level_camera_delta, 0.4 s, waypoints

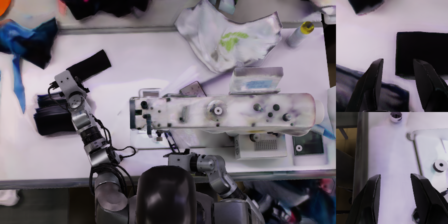R -5 1051 -2, -80 60 3, 5 2 100, 32. L -331 1074 273, -37 64 67, 88 0 48, 34. Camera 1104, 0 99 15, 100 0 0

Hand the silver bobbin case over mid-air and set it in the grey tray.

R499499499499500500499 L499495502501500500501
